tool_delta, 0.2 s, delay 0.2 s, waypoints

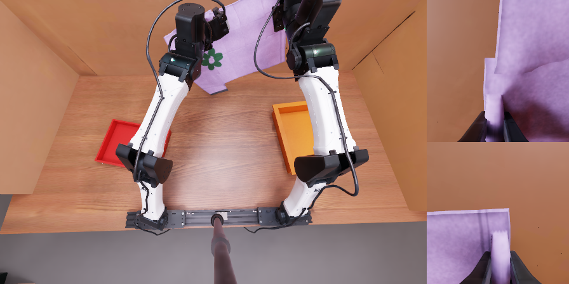R 205 303 543, -2 3 100, 92 -40 3, 11. L -47 376 534, 4 20 98, 39 90 -20, 11. Camera 796, 0 94 33, 100 0 0

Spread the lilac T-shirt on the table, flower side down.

R501500501500501499489 L499502505499500501489
